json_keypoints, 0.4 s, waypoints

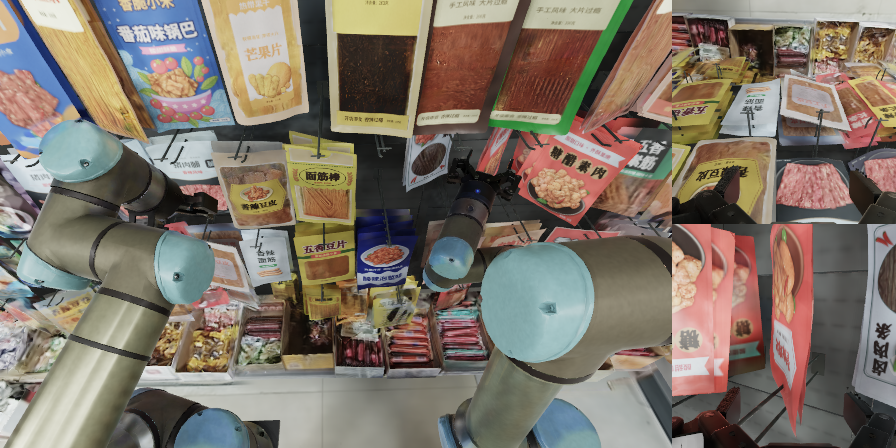R 524 -288 1206, 87 -49 11, 49 87 0, 85. L 373 375 1213, 49 2 -87, 0 100 2, 87. Camera -113 68 1718, 66 1 -75, -2 -100 -3
{"right": {"points": [420.4, -229.7, 1192.3, 498.6, -333.8, 1206.0, 550.0, -242.5, 1205.6]}, "left": {"points": [314.2, 372.9, 1317.6, 372.3, 428.6, 1213.6, 372.8, 321.1, 1211.9]}}

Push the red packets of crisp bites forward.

{"right": {"points": [423.5, -222.6, 1192.9, 499.1, -329.3, 1206.1, 553.5, -236.9, 1205.4]}}
